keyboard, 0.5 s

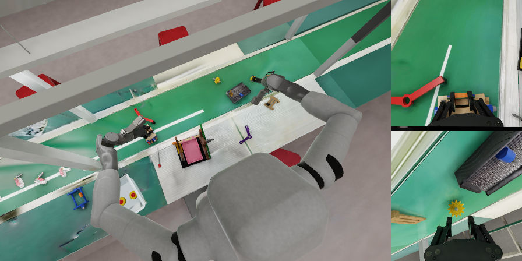R 385 951 622, -8 81 58, -95 -24 20, 30. L -266 967 303, 53 71 46, 66 -1 -75, 24. Camera 1014, 0 96 29, 100 0 0

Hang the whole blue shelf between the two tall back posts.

L> d1 w1 x24
